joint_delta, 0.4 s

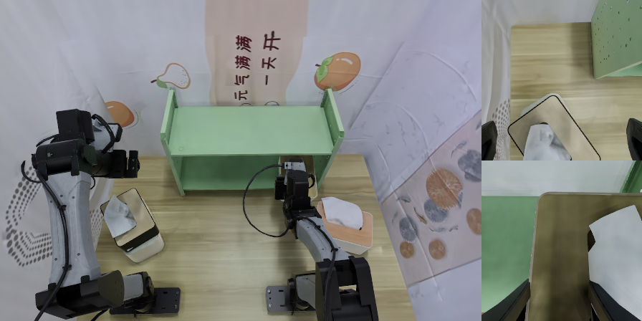R joints 5 68 27 10 5 2, 353 -215 136, 86 -2 -52, -1 -100 3, 43. L joints 12 77 99 -82 7 11, 281 271 327, 51 -1 -86, -1 -100 0, 98. Camera -135 -37 951, 57 -2 -82, -2 -100 1

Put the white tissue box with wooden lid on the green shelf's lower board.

R493515495519485491457
